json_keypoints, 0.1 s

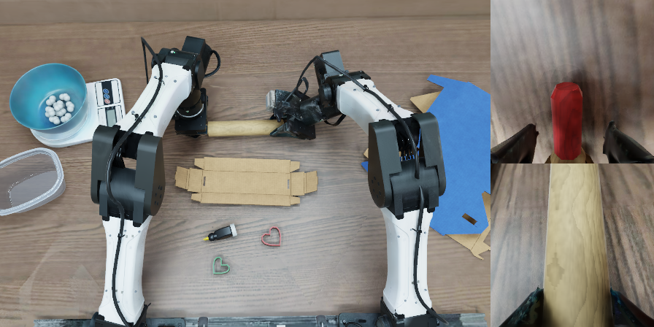R 451 -47 21, -2 73 -68, 100 1 -2, 36. L 452 139 26, -1 0 -100, 100 0 -1, 40. Camera 26 22 900, 36 0 -93, -2 -100 -1
{"right": {"points": [452.6, -134.0, 103.2, 422.7, -46.7, 21.5, 478.9, -46.4, 20.6]}, "left": {"points": [453.0, 138.7, 146.2, 481.8, 138.5, 25.8, 421.3, 138.7, 26.6]}}

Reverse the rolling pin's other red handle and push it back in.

{"right": {"points": [452.7, -134.1, 103.2, 427.8, -46.7, 21.4, 473.9, -46.4, 20.7]}, "left": {"points": [453.4, 139.5, 139.1, 464.0, 139.5, 18.7, 435.7, 139.5, 19.6]}}
